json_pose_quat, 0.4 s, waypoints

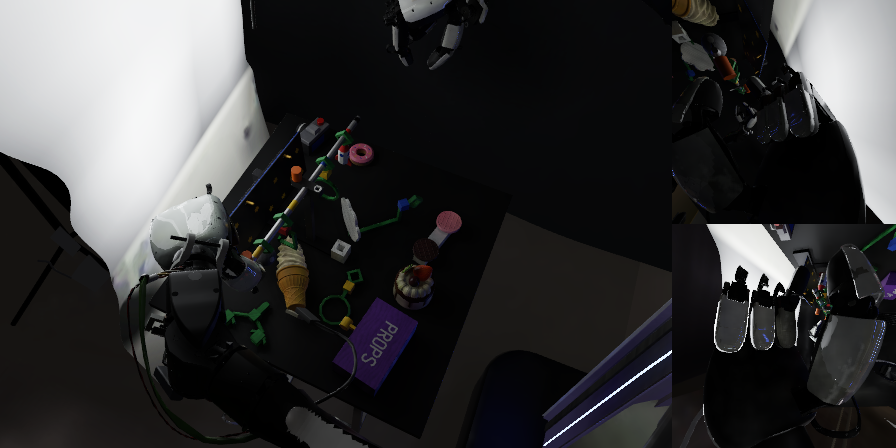R 429 -294 199, -12 55 -83, -98 -22 0, 24, tips 36 96 70, 38 47 75, 22 74 7, 37 72 -7, 50 71 -23. L 528 168 201, -30 -57 -76, 82 -57 10, 33, tips 24 -99 78, 24 -40 80, 19 -76 9, 34 -74 0, 49 -77 -18. Camera 273 443 832, 21 -50 -84, -92 -40 0
{"right": {"position": [0.429, -0.294, 0.199], "rotation": [0.183, -0.747, 0.597, 0.229], "gripper": 0.024, "thumb": [0.036, 0.096, 0.070], "index": [0.038, 0.047, 0.075], "middle": [0.022, 0.074, 0.007], "ring": [0.037, 0.072, -0.007], "little": [0.050, 0.071, -0.023]}, "left": {"position": [0.528, 0.168, 0.201], "rotation": [0.202, 0.839, 0.419, -0.282], "gripper": 0.033, "thumb": [0.024, -0.099, 0.078], "index": [0.024, -0.040, 0.080], "middle": [0.019, -0.076, 0.009], "ring": [0.034, -0.074, 0.000], "little": [0.049, -0.077, -0.018]}}

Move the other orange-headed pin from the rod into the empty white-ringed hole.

{"right": {"gripper": 0.030}, "left": {"position": [0.527, 0.163, 0.178], "rotation": [0.200, 0.838, 0.420, -0.284], "gripper": 0.030}}
